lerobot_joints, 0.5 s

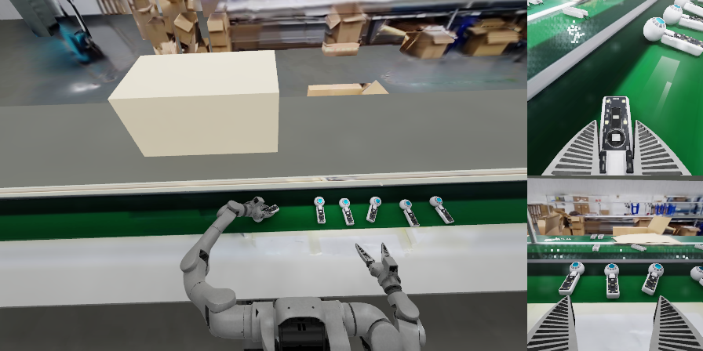R joints -137 -3 48 -150 36 -23 20, 344 -429 160, 93 -1 -36, -1 -100 0, 119. L joints 27 44 51 -85 -33 38 -38, 641 68 19, 36 -61 -70, -86 -51 0, 50. Camera -82 78 1270, 63 1 -78, -2 -100 -3
{"right_j1.pos": -136.6, "right_j2.pos": -2.6, "right_j3.pos": 47.7, "right_j4.pos": -150.5, "right_j5.pos": 36.1, "right_j6.pos": -22.8, "right_j7.pos": 20.1, "right_grip.pos": 99, "left_j1.pos": 26.7, "left_j2.pos": 44.2, "left_j3.pos": 51.2, "left_j4.pos": -85.3, "left_j5.pos": -32.7, "left_j6.pos": 37.5, "left_j7.pos": -38.1, "left_grip.pos": 42}

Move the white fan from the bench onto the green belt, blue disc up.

{"right_j1.pos": -136.6, "right_j2.pos": -2.6, "right_j3.pos": 47.7, "right_j4.pos": -150.5, "right_j5.pos": 36.1, "right_j6.pos": -22.8, "right_j7.pos": 20.1, "right_grip.pos": 99, "left_j1.pos": 26.8, "left_j2.pos": 44.1, "left_j3.pos": 51.2, "left_j4.pos": -85.1, "left_j5.pos": -32.4, "left_j6.pos": 37.2, "left_j7.pos": -38.1, "left_grip.pos": 70}
